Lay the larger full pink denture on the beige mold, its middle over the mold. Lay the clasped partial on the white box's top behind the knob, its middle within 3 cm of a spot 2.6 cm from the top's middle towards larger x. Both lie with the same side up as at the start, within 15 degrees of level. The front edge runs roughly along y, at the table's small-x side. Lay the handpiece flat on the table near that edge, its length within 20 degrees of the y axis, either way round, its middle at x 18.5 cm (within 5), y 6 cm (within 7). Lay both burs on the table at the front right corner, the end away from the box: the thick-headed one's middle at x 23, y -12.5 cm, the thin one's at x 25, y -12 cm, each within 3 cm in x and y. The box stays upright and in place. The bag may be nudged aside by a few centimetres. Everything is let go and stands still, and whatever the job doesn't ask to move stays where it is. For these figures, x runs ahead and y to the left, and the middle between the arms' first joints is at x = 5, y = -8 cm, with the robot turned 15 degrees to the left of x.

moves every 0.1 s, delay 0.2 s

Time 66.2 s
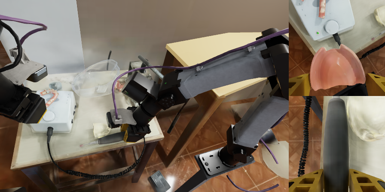C547 R499631318455587481467504594024 L440591307507597523596500472060

R504507498499499498517
R505508498
R506509499499500497500
R506509499499500497500
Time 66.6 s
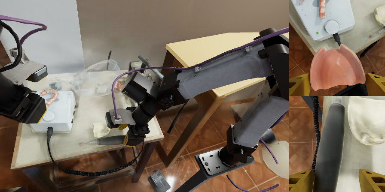C547 R498631317453586480466503594050 L440591307507597523596500472060

R506509499499501497500
R506509500500501496500
R506509500500501496500
R507509500500501496500
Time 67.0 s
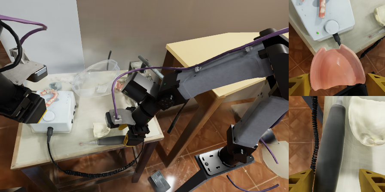C547 R498631317453586480466504594050 L440591307507597523596500472060

R506509500500501496500
R506509500500501496500
R506509500500501496500
R506509500500501496500
R506509500500501496500
R506509500500501496500
R506508500500501497500
R506506501
R505505501
R504504501
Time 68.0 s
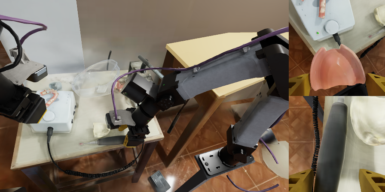C547 R499632317454586479466505594050 L440591307507597523596500472060

R503503502
R503503502
R503503502
R503503502
R503503502
R502502501
R501501502
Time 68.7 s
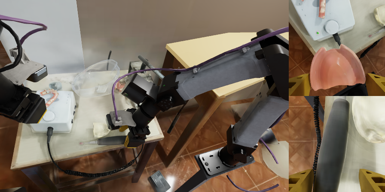C547 R499633317455587479466505594050 L440591307507597523596499472060

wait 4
R501494501
R501487501
R501475501
R501462502501499499500
R505456504502493497500
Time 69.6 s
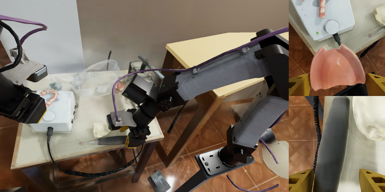C547 R500633317457588480467505594050 L440591307507597523596499472060

R509455507503486496500
R516468508505481493496
R523481505505477490500
R527492501506475487493
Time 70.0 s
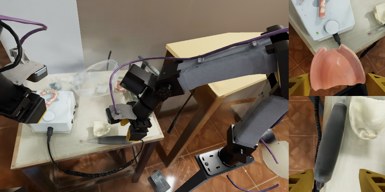C547 R500623321462591480458502591048 L440591307507597523596499472060

R527497501507474485495
R524499502508475485492
R522498503508475485495
R521495504509475486493
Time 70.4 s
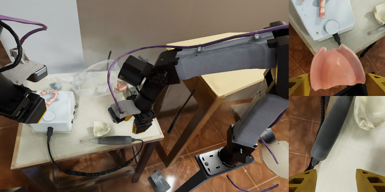C547 R505623324477596482440500580039 L440591307507597523596499472060

R520493504510475486495
R521492505511476486493
R520491503512476486495
R520490502512476486493
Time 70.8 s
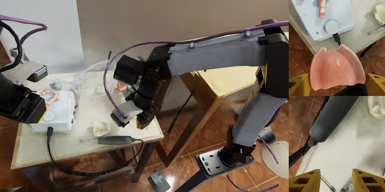C547 R508623328488599490427499568032 L440591307507597523596499472060

R520490503513476486495
R522489505513476487493
R523489506514476488495
R524489507514476489500
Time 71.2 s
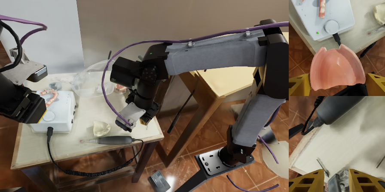C547 R511622330499600503414497551023 L440591307507597523596499472060

R526488507515476490500
R529490506514478491500
R525490506513480494500
R517490505510483497500
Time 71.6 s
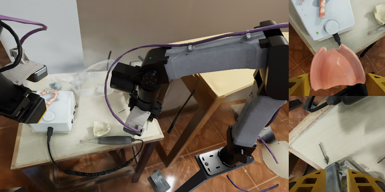C547 R517623333506598517405501532021 L440591307507597523596499472060

R509493503507488499500
R504496500504492500500
R502497498503494501500
R502498497502495501500
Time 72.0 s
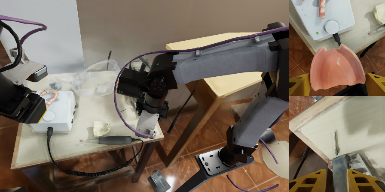C547 R521624335508597525402502522021 L440591307507597523596499472060

R502499496501495501500
R502497496501496501500
R502495495501497501500
R502493495500497500500
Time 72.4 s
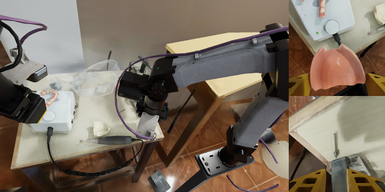C547 R521626336506596526402501520021 L440591307507597523596499472060

R503492495500497500500
R503492495
R503492495
R503492495
R504492495
R504492495
R504492495
R504492495
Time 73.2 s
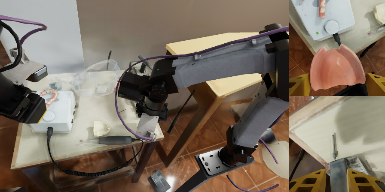C547 R521626336506596527402501519021 L440591307507597523596499472060

R504492496
R504492496
R504492496
R504492496
R504492496
R504493496
R505496497
R506499498
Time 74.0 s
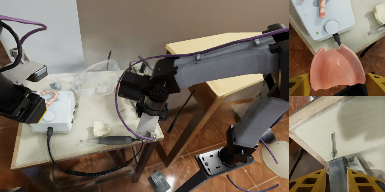C547 R520624335503596527402498518021 L440591307507597523596499472060

R506500499
R505500499
R505500499
R505500499
R505500499
R505500499
R504500499
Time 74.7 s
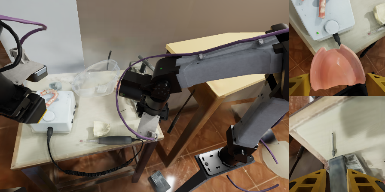C547 R520624335504596527402499517021 L440591307507597523596499472060

R503500499
hold
hold
hold
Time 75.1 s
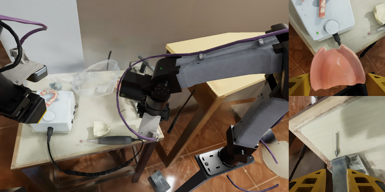C547 R521624334505596527402501517021 L440591307507597523596499472060

hold
R499508500
R499516500
R499515500
R495518501
R491519502
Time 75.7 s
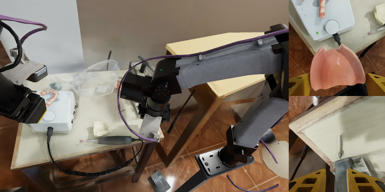C547 R523626334507596526402503517021 L440591307507597523596499472060

R491521502
R492519502
R492518502
R492518502
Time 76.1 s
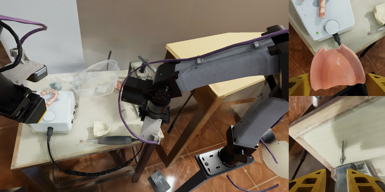C547 R523629334506596527402501517021 L440591307507597523596499472060

R493519501
R494518501
R494518501
R494518501
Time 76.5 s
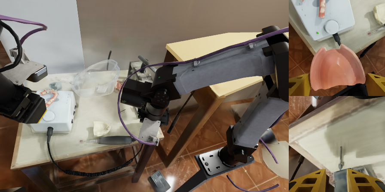C547 R523631334506596527402501517021 L440591307507597523596499472060

R494517501
R495514501
R494512501
R494511501
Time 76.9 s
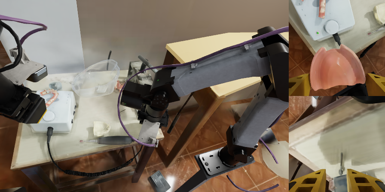C547 R523633334506596527402501517021 L440591307507597523596499472060

R495511501
R495511501
R495511501
R495511501
R495511501
R495511501
R496509501
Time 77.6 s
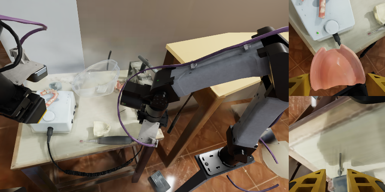C547 R522633334505596527402501517021 L440591307507597523596499472060

R497505501
R498504500
R498504500
R499504500500500500495
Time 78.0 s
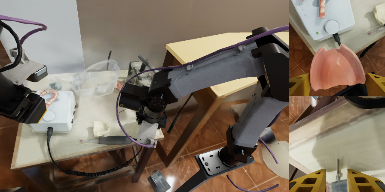C547 R522635334506596527402501517020 L440591307507597523596499472060

R499504500500500500495
R499504500500500500492
R500504500500500500493
R501504500500500499494
R502504499499500499495
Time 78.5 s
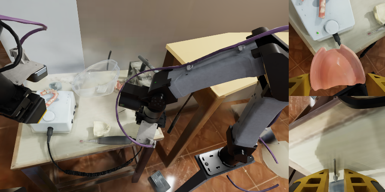C547 R521635335504596527402499517010 L440591307507597523596499472060

R502504499499500499495
R502502499
R502502499
R502502498
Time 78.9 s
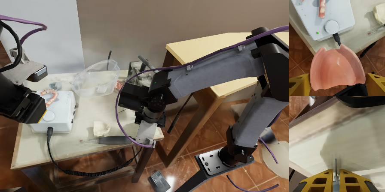C547 R521635335504596528401499517003 L440591307507597523596499472060

R502502498499500499506
R502502499
R502502499
R503502499
R502502498
R503502498
R503502499
R503502499
R502502499
R502502498
R502502499
R503502499
R502502499
R502502498
R503495499
R503488499
R504480497499504499500
R505472495499508499500
R505472491499515500500
R504474487500521501500
R506479486500526501500
R507482486499529500500
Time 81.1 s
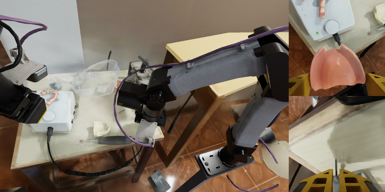C547 R521631333508596527403501525003 L440591307507597523596499472060

R508486489499531500500
R508490489499532499500
R509494489498532498500
R508495489498533498500
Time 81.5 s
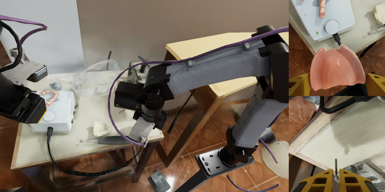C547 R521628331512596526412498548003 L440591307507597523596499472060

R507493490498533498500
R506492491498533499500
R506492491497532499500
R507492491497532498500
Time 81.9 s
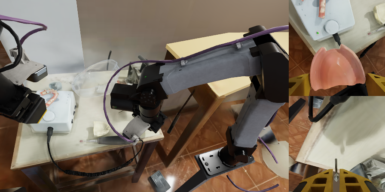C547 R521628329518596522429497570003 L440591307507597523596499472060

R507492492497533498500
R507492492497533498500
R508491492497534498500
R508491492497534497500
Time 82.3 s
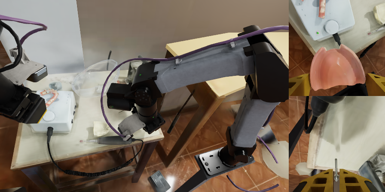C547 R521628327523596516453497588003 L440591307507597523596499472060

R508491491497533497500
R508492491497533497500
R508495491497529497500
R507498492497525497500
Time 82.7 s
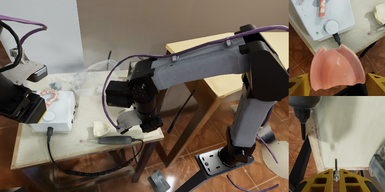C547 R522628326525596508478497598003 L440591307507597523596499472060

R506498493498518497500
R506499494498513497500
R505501496498509498500
R505504496497507498500
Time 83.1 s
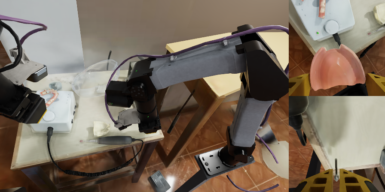C547 R522628325526596505491497600003 L440591307507597523596499472060

R506506496497506497500
R505505497497506498500
R504503497498506498500
R504500498498505499500
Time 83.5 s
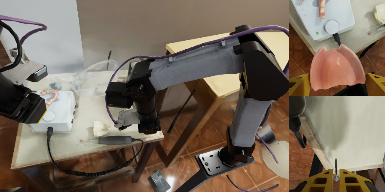C547 R523630324527596504493498600003 L440591307507597523596499472060

R504500498498505499500
R504500498498505499500
R504499498498505499500
R504499498498505499500
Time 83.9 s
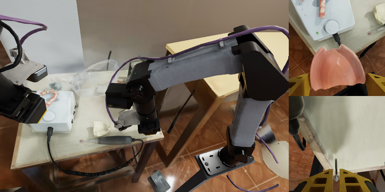C547 R523630324527596504493498600003 L440591307507597523596499472060

R504499498498505499500
R504499498498505498500
R504499498498505498500
R504499498498505498500
R504499498498504499500
R504498498498504499500
R504498498498504499500
R504498498498504499500
R504498498498503499500
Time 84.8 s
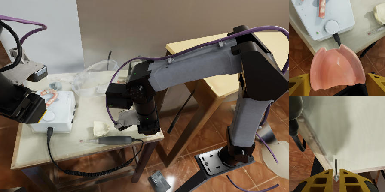C547 R523630324527596503495498600003 L440591307507597523596499472060

R504498498498503499500
R504498498498503499500
R504498498498503499500
R504498499498503498500
R504498499498503498500
R504498499499502498500
R503498498
R504498498
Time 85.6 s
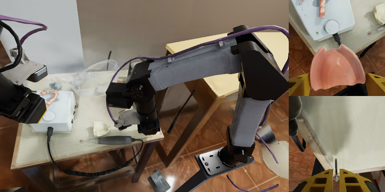C547 R523631324527596502496499600003 L440591307507597523596499472060

R504498498
R504502498
R504504498
R504507498
R503507498
R501509499
R500509499
R500508499
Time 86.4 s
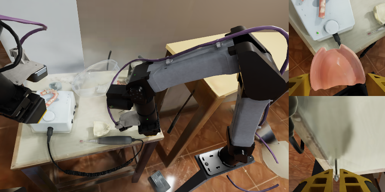C547 R524633324529596502496499600003 L440591307507597523596499472060

R501505499499502500514
R500502499499502500511
R500501499499502500507
hold
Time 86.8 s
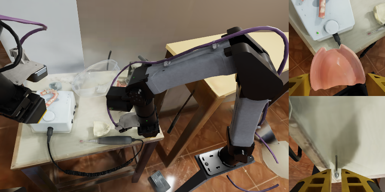C547 R523634324529596502496499600015 L440591307507597523596499472060

hold
hold
hold
hold
hold
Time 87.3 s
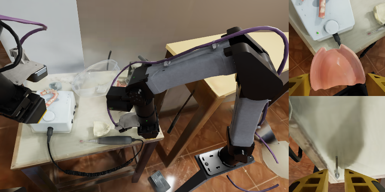C547 R524634324529596501497500600015 L440591307507597523596499472060

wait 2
R500494500
R500488500
R495480501500497501500
R490471502500494501500
R481470505500487502500
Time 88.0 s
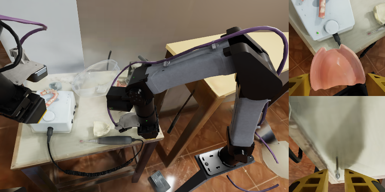C547 R523634324529596501498500600015 L440591307507597523596499472060

R476473507500481502500
R478481509500475501500
R480488510500472499500
R484491511500470499506
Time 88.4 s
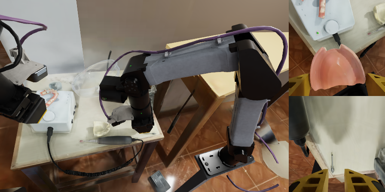C547 R514627326521598502488500599015 L440591307507597523596499472060

R484490513500469500506
R484488516500468501506
R482488519500468502500
R480486523500469502505
